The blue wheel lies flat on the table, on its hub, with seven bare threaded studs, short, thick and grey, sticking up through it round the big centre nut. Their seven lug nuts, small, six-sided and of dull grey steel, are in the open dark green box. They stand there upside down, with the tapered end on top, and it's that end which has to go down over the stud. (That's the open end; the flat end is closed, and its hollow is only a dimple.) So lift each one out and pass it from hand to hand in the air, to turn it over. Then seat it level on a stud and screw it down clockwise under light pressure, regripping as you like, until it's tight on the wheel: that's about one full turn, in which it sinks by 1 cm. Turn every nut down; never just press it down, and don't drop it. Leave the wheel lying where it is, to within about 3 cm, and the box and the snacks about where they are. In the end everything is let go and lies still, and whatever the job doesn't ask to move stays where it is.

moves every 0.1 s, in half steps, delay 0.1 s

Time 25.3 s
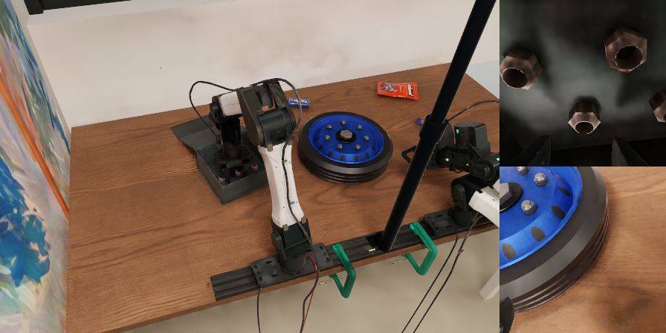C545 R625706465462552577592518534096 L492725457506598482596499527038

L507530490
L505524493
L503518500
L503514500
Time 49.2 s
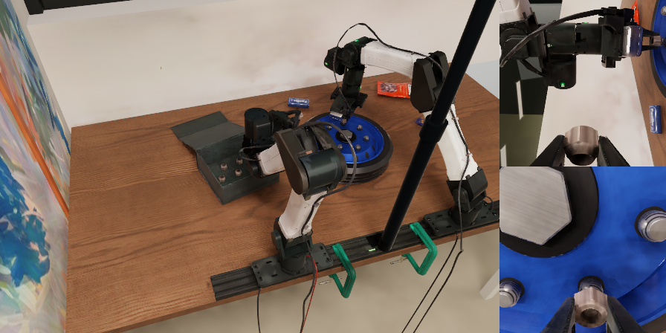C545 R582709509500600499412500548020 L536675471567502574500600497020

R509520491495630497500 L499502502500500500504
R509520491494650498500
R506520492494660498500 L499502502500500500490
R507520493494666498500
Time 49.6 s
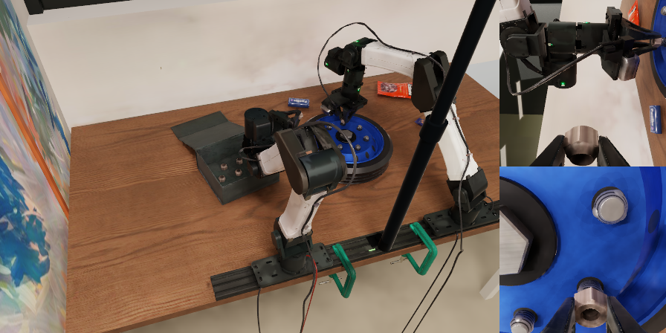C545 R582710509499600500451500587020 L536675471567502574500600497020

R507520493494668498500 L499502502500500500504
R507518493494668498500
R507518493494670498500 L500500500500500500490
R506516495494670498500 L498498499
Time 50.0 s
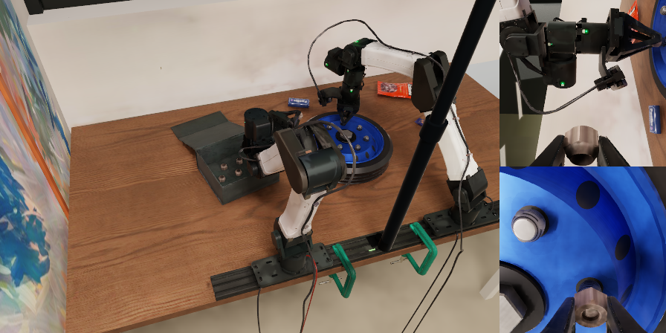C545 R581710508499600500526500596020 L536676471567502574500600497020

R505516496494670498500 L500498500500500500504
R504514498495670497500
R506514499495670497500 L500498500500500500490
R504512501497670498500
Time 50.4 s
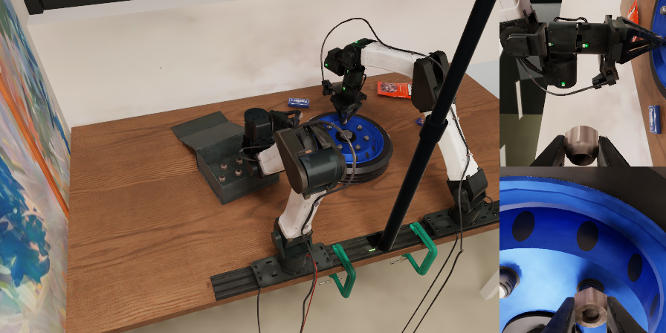C545 R580710508499600501587501549020 L536676471567502574500600497020

R506512499497670498500 L500498500500498500504
R506512499497670498500
R506510499495670497500 L500498500500500500490
R504508501495672497500
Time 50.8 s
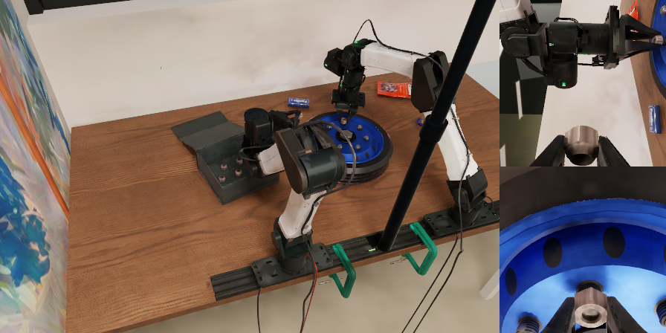C545 R579711509500600501596500472020 L536676471567502574500600497020

R503506502497672498500 L500498500500500500504
R503502502497672498500
R503502502497626498500 L500498500500500500490
R503502502498578496500
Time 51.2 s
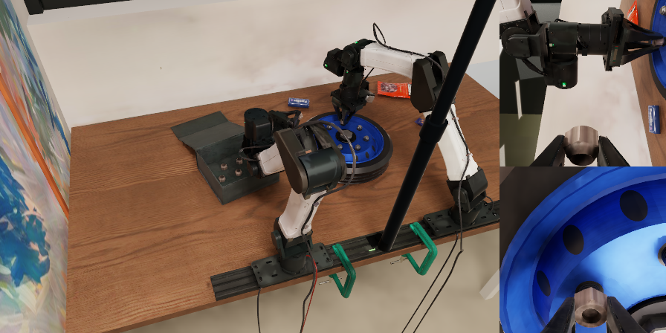C545 R580711510500600500548500412020 L536676471567503574500600496020

R503502502498542496500 L500496500502500501504
R503500502498524496500
R503500502500514497500 L500496500502500501490
R503500502500510497500
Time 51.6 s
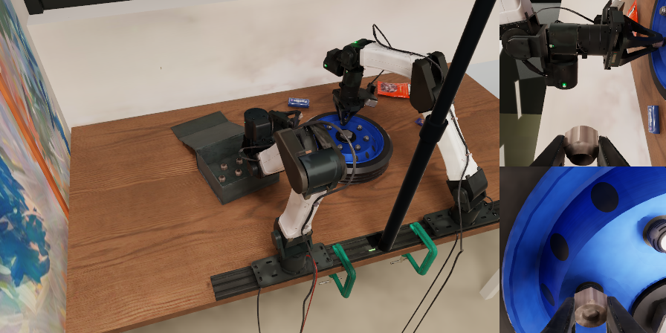C545 R580711510501600499527499404020 L536676471567503574500600496020

R503500502500506497500 L500498500502500501504
R503502502
R503500502 L500498500502500501490
R503500502
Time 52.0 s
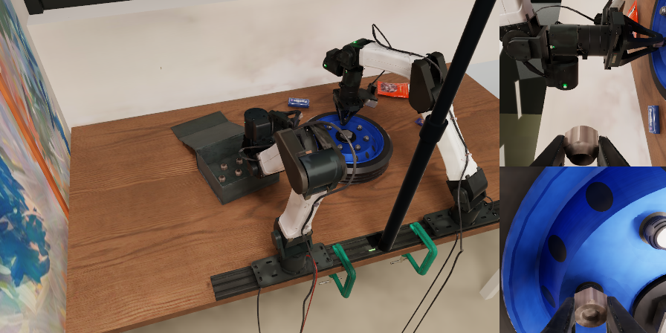C545 R580711510502600498523498403020 L536676471567503574500600496020

R503500502 L500498500502500501504
hold
R503500502 L500500500500500500490
R503498502500498500518
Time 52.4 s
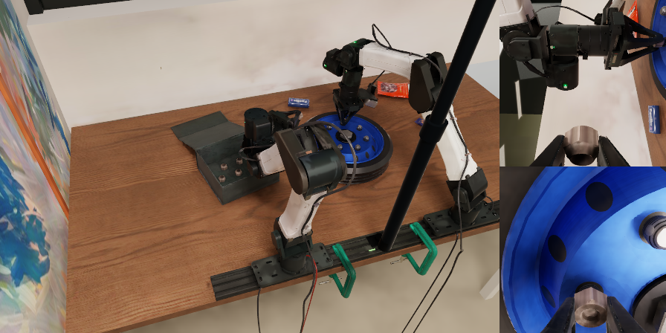C545 R580711510502600498523498403020 L536675471567503574500600496020

R503498502500498500518 L500500500500500500504
R500502503502454501511
R499504502499408502500 L500500500500500500490
R498506499499372502500
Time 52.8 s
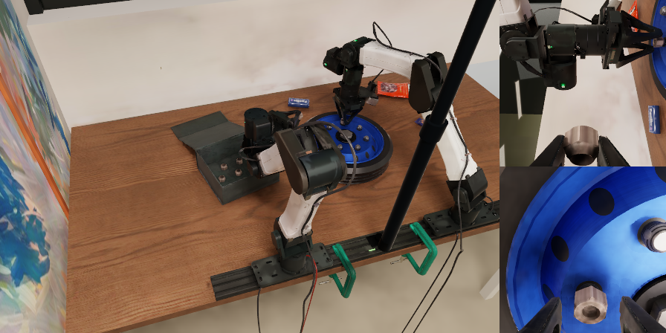C545 R580710510503600499532498405037 L536675471567503574500600496020

R497504500499354502500 L500500500500500500504
R498506499497346500500
R497506498497340500500 L500500500500500500490
R497506498498338503500
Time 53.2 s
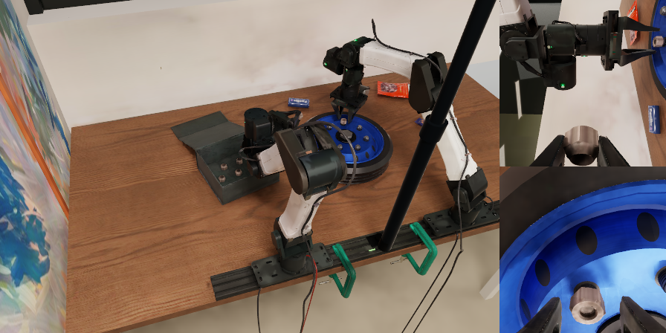C545 R580710510503600500584497446037 L536675471567503574500600496020

R497506498496336502500 L500500500500500500504
R495508497496336502500
R495506497496336502500 L500500500500500500490
R495506497496336502500
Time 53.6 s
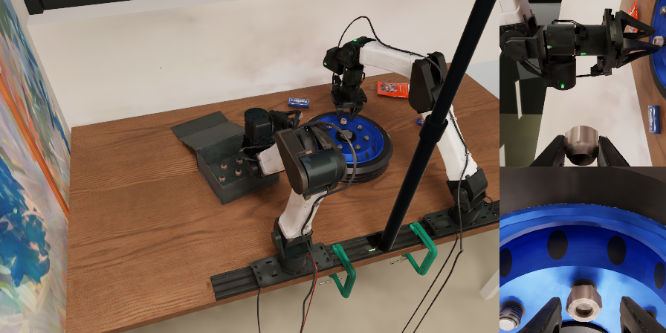C545 R581710509502600500598498520037 L536675471567503574500600496020

R495506497496336502500 L500500500500500500504
R495506497496336502500
R493508495496336502500 L500500500500500500490
R493508495495336504500
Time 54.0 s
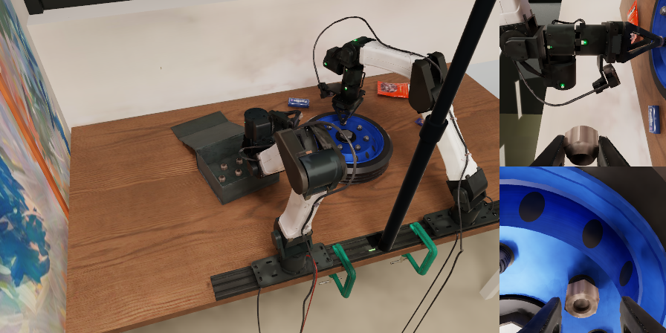C545 R582709509502600500555498583037 L536675471567503574500600496020

R492508494495334504500 L500500500500500500504
R493508493495380504500
R493506493495426504500 L500500500500500500490
R494508491495462504500
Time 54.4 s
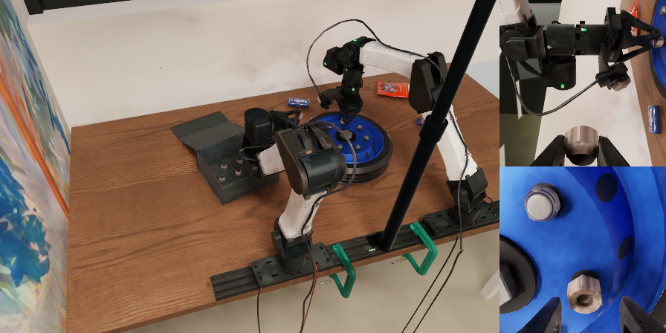C545 R582709509503600500489500599037 L536675471567503574500600496020

R493508493497480505500 L500500500500500500504
R493508493497488505500
R494508491495492504500 L500500500500500500490
R494508491495496504500
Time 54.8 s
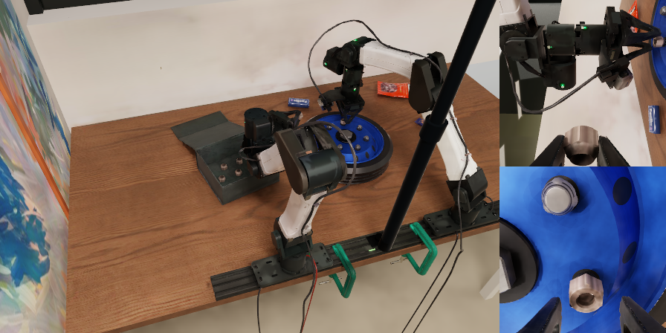C545 R583710509503600500478501598037 L536675471567503574500600496020

R496506492 L500500500500500500504
R495504494
R496502495 L500500500500500500490
R497500498
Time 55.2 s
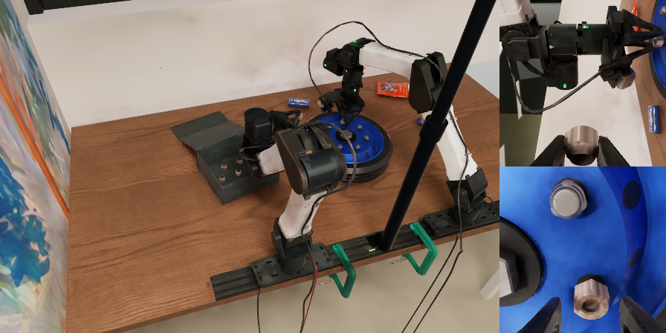C545 R582710508502600498476502597037 L536675471567503574500600496020

L500500500500500500504
hold
L500500500500500500490
hold
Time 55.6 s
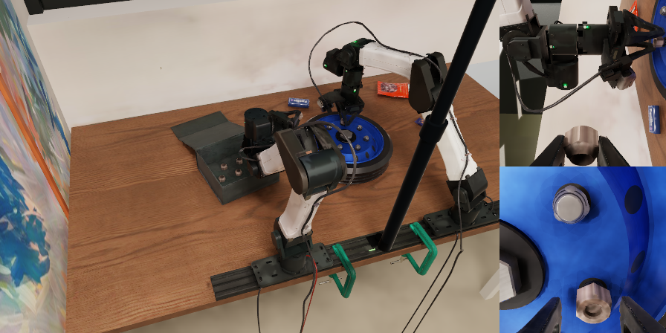C545 R582711508501600497476503597037 L536675471567503574500600496020

R499498502502502501476 L500500500500500500504
R500498503502502501476
R500502500500546500489 L500500500500500500490
R502504497500592500494
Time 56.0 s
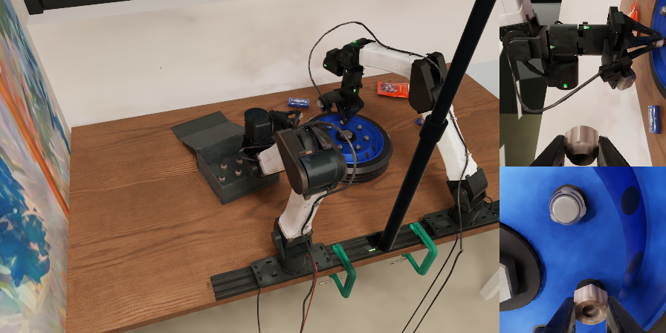C545 R582711508501600498478502598020 L536675471567503574500600496020

R502506497500628500494 L500500500500500500504
R503510495498648499494
R503510495498656499504 L500500500500500500490
R502508497498660499500
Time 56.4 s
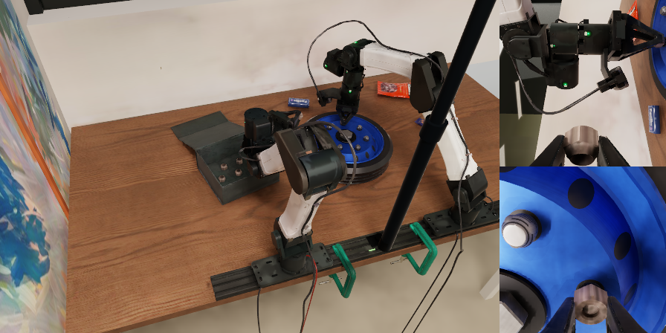C545 R581711508500600499533501594020 L536675471567503574500600496020

R502508497498664496500 L500500500500500500504
R502508497498664496500
R502506501500664497500 L500500500500500500490
R500504503500664497500
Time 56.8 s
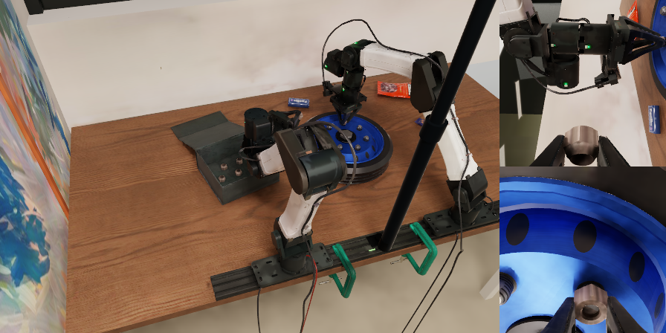C545 R580711508500600499590501544020 L536675471567503574500600496020

R500502503498666496500 L500500500500500500504
R499498504498668496500
R498498506501624496500 L500500500500500500490
R500498507501578496500
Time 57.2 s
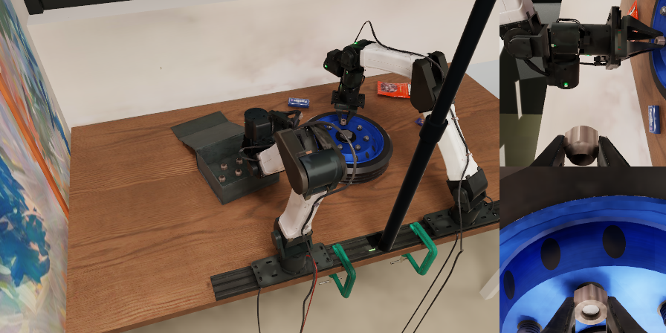C545 R579711509500600499596500470020 L536675471567503574500600496020

R501498506501540496500 L500500500500500500504
R501498506501522496500
R501498506501512496500 L500500500500500500490
R501498506501508496500
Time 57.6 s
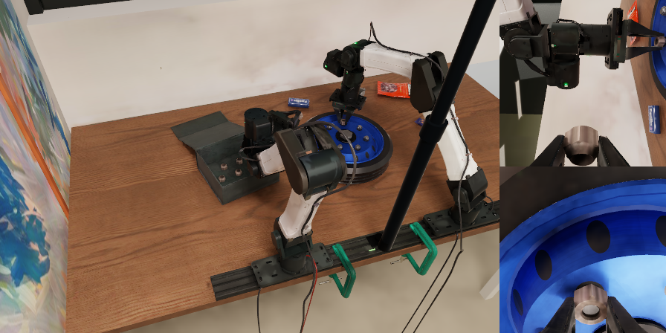C545 R579711509500600499586500450020 L536675471567503574500600496020

R501498506502506497500 L500500500500500500504
R501498506
R501498506 L500500500500500500490
R501498506
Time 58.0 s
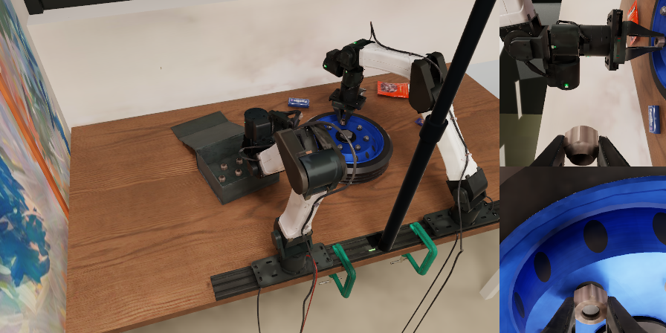C545 R579711509500600498584499446020 L536675471567503574500600496020

R501498506 L500500500500500500504
R501498506
R501498506 L500500500500500500490
R501494506504498498533 L513500495502504501490
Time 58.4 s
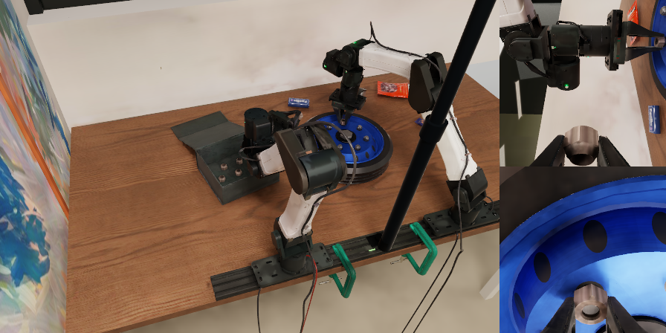C545 R579711509501600498584498446020 L536675471567503574500600496020

R501488506506498499533 L526500491502508501504
R499468502510492517518 L550500481503516500500
R497448493513488534500 L567502474501520498490
R495420469526468564500 L579508470498526499490
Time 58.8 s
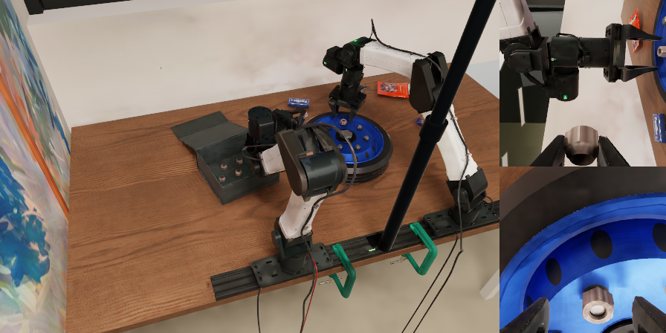C545 R579709511499600505584503446052 L541674470571501570499600499020

R494402449536448588500 L582512470495526497504
R491416411545424590500 L580514473492528497500
R484440384551410584500 L580516476492528497490
R476470364559400573500 L568514479492524497490
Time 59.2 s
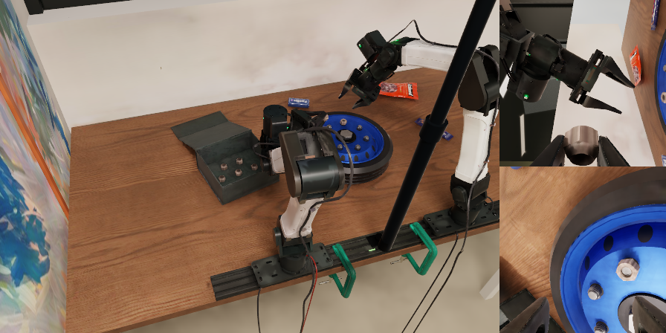C545 R579691510455583532580554472052 L555673466582501558499600501020

R476486356565396565500 L556514486491520499504
R479486356576396556500 L539514493491514499500
R482484355584398551500 L527512499492510497490
R486482356591400544500 L514510505494506498490
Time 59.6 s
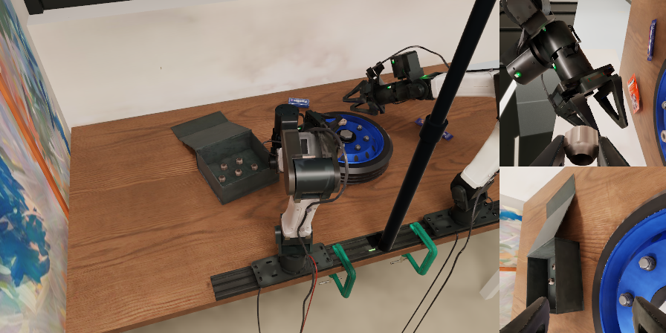C545 R576683495417544533554577534052 L564674462588501548499600499020

R492486355595402539500 L508506506496502499504
R495490357600404536500 L505504506
R499496358602406532500 L504504505496502499490
R504516376588418525500 L503502507
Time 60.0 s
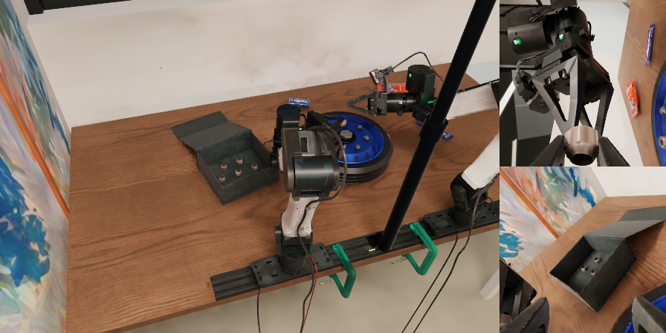C545 R573673480401508509511546588052 L565675462588501547499600498020

R508530388573428517500 L503502507497502498504
R510536409549444510500 L502504504
R511536425535456505500 L503506502496502499490
R511538442519468501500
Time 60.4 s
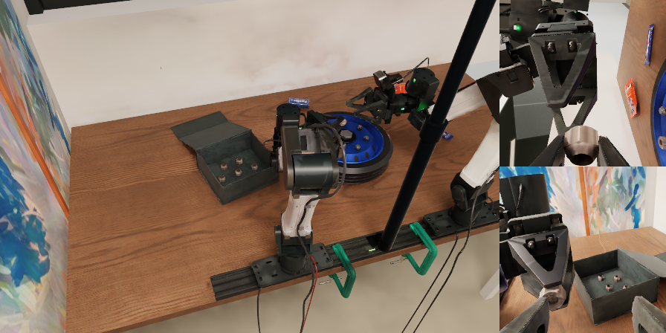C545 R573670470402498482482507598052 L565675463588502547500600497020

R512538452508476499500 L500500500500500500504
R510538461501482496500 L500500500
R511538464497484493500 L500500500500500500490
R510538465497486493500
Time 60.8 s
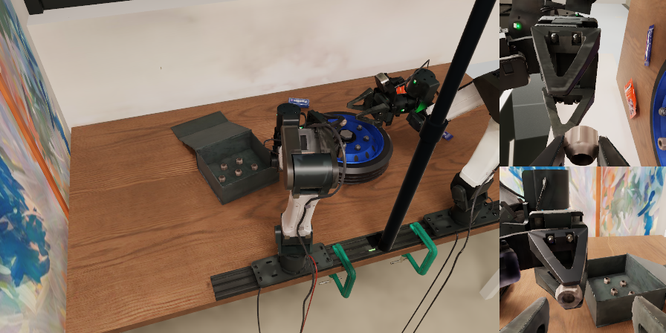C545 R573670468403497476476499597052 L565675463588502547500600497020

R509534467501486496500 L500500500500500500504
R508526471500488497500 L500500500
R505518482500492497500 L500500500500500500490
R504512491
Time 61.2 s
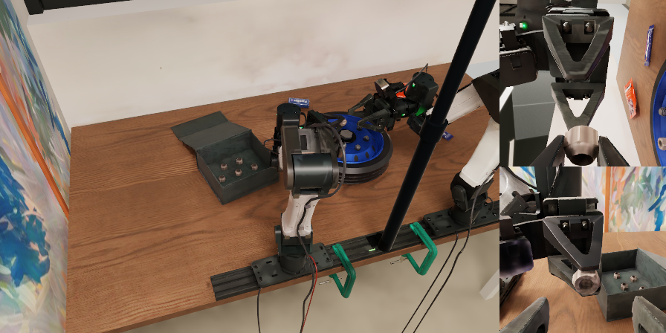C545 R574674464404499471471500596052 L565675463588502547500600497020

R502506497 L500500500500500500504
hold
L500500500500500500490
hold
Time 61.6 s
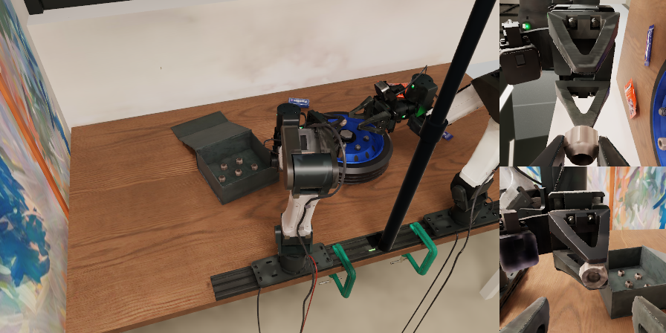C545 R574675463405500470470500595052 L565675463588502547500600497020

L500500500500500500504
R481500499
R462500498 L500502500500500500490
R455498498
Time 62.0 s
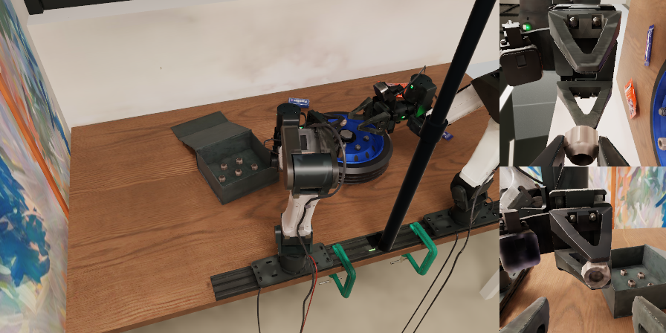C545 R573676462405500468468502595052 L565675463588502547500600497020

R455492505505506503500 L500500500500500500504
R464486514507508505500
R470484515507508505500 L500500500500500500490
R479486520505508503500
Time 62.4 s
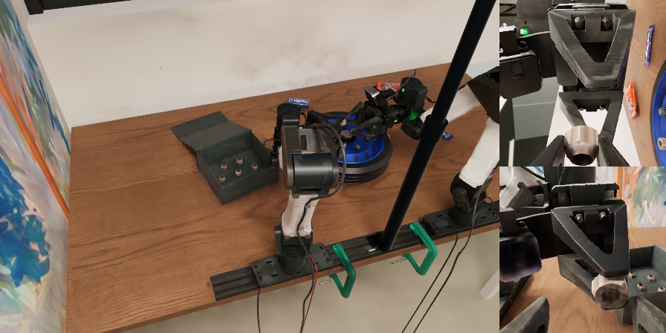C545 R568677459406501467467503594052 L565675463588502547500600497020

R485486519505506503500 L500500500500500500504
R487486518505506503500
R489486516505504503500 L500500500500500500490
R490486515505504503500
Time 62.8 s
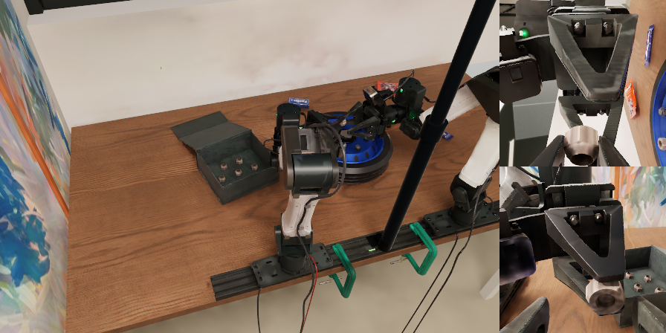C545 R567677459405501468468503595052 L565675463588502547500600497020

R490486515503504502500 L500500500500500500504
R492488511
R495492507 L500500500500500500490
R498496503
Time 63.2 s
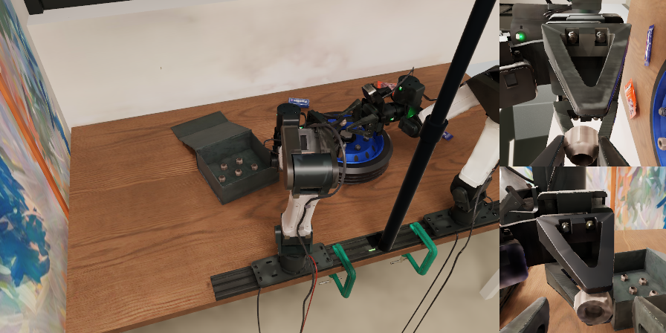C545 R566675461405500469469501595052 L565675463588502547500600497020

L500500500500500500504
hold
L500500500500500500490
R500500500500500500461
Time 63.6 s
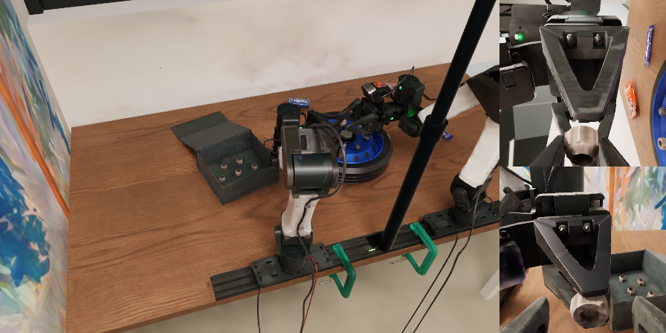C545 R565675461405500470470501595052 L565675463588502547500600497020

R500500500500500500461 L500500500500500500504
R500500500500500500482
R500500500500500500493 L500500500500500500490
R500500500500500500493
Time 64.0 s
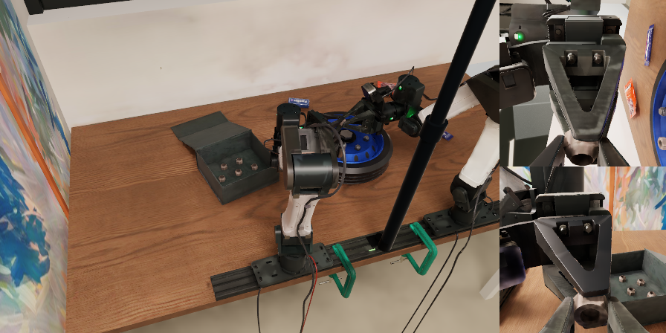C545 R565675461405500470470501595021 L565675463588502547500600497020

R500500500500500500493 L500500500500500500504
R503500500 L492500497500496500523
R504500501 L485500494500494500522
R522504518507518497490 L451510490491472499513
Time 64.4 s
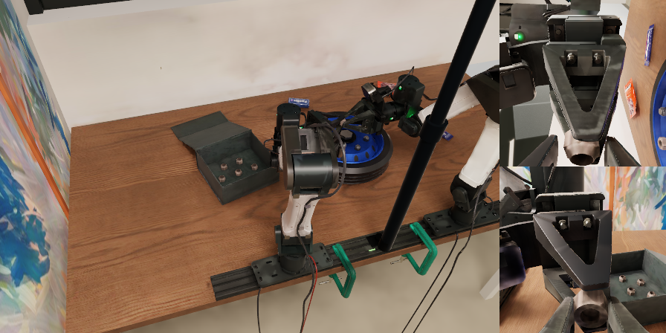C545 R565675461405500470470501595021 L565675463588502547500600497034

R540508533513534495490 L420518488482452497500
R558514567547558479490 L377538494466422496500
R567522596574574461490 L352552509453404497500
R566522615605560437490 L335562516445394498500
